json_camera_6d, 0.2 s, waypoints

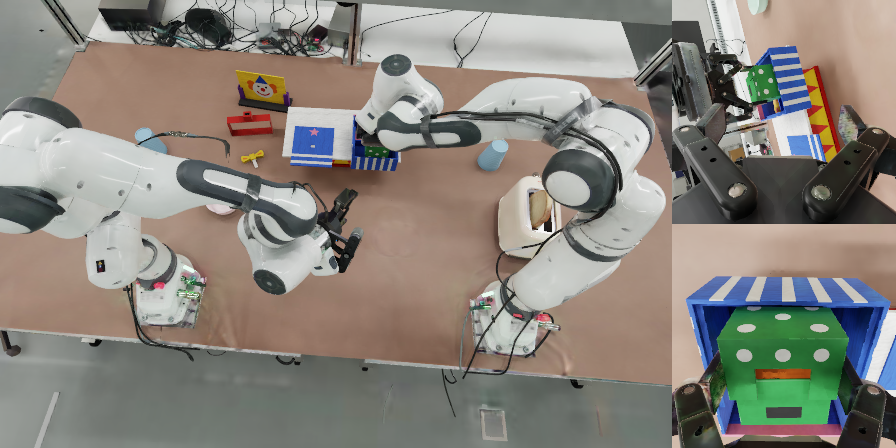R 129 -254 1182, -2 30 95, -100 -4 -1, 72. L 34 -48 985, 47 -46 76, -29 73 62, 85. Camera 1190, 2 -40 -92
{"right": {"position": [0.129, -0.254, 1.182], "rotation": [-0.034, 0.953, -0.301, -0.999, -0.038, -0.008], "gripper": 0.072}, "left": {"position": [0.034, -0.048, 0.985], "rotation": [0.836, 0.508, -0.208, -0.289, 0.729, 0.621], "gripper": 0.085}}

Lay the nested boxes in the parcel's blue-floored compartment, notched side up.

{"right": {"position": [0.125, -0.243, 1.199], "rotation": [-0.061, 0.952, -0.301, -0.998, -0.064, 0.002], "gripper": 0.032}, "left": {"position": [0.034, -0.048, 0.985], "rotation": [0.836, 0.508, -0.208, -0.289, 0.730, 0.620], "gripper": 0.085}}
